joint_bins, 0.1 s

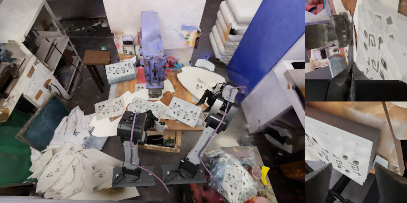R joints -35 137 108 -66 -32 -7, 379 -299 80, 25 47 -85, -42 -74 -53, 69. L joints -12 114 19 69 19 93, 376 32 63, 76 -49 -42, -40 14 -90, 1. Camera -93 26 1014, 50 -1 -87, -5 -100 -2

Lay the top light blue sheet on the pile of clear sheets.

128 128 128 128 128 128 198 128 127 128 128 128 128 0
